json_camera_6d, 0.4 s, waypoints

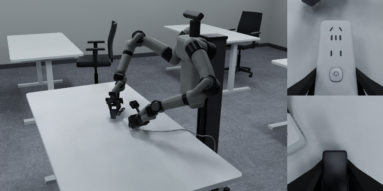R -177 108 1992, -2 90 -43, -100 0 5, 30. L -55 164 1894, -39 41 83, 85 -18 49, 50. Camera 826, 0 -94 -34
{"right": {"position": [-0.177, 0.108, 1.992], "rotation": [-0.040, -0.434, -0.900, -0.999, -0.005, 0.046], "gripper": 0.030}, "left": {"position": [-0.055, 0.164, 1.894], "rotation": [-0.352, -0.895, 0.273, 0.851, -0.185, 0.491], "gripper": 0.050}}

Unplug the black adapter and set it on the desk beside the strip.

{"right": {"position": [-0.179, 0.109, 1.994], "rotation": [-0.037, -0.432, -0.901, -0.999, -0.013, 0.047], "gripper": 0.000}, "left": {"position": [-0.055, 0.164, 1.894], "rotation": [-0.352, -0.895, 0.273, 0.851, -0.185, 0.491], "gripper": 0.011}}
